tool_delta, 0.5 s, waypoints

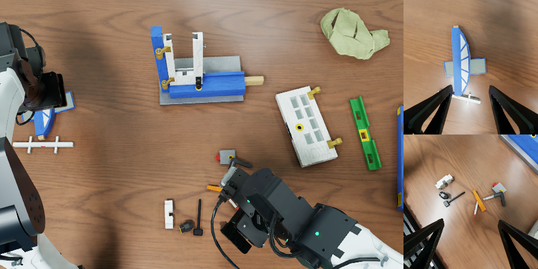R 74 802 146, -41 85 33, 62 0 78, 91. L -335 811 376, -9 96 28, 98 3 21, 60. Camera 901, 0 94 34, 100 0 0

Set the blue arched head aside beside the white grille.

R500500500 L507475518499487497501
